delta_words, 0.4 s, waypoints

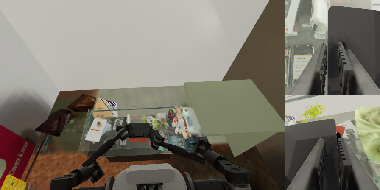R 41 1220 600, -13 56 82, 98 18 3, 12. L -160 1220 601, 12 89 44, 99 -16 5, 11. Camera 1268, -1 77 64, 100 2 0

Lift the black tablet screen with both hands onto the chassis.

R right 2 near 4 tipaway 0 close 5 L right 4 down 1 near 3 cw 1 close 2
